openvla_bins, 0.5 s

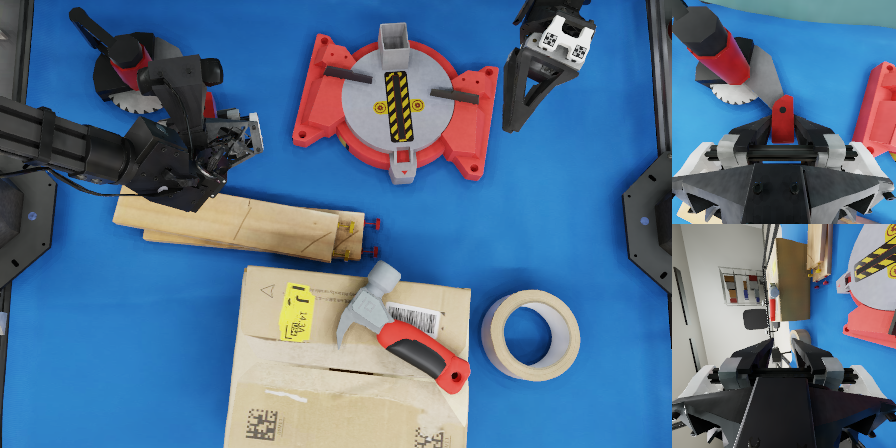R 198 -115 652, -39 91 13, 8 -11 99, 30. L -178 -138 818, -14 -47 87, 98 -17 6, 32. Camera 784, 1 -23 -97

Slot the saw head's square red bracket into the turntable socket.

128 128 128 128 128 128 114 134 125 106 128 128 128 55
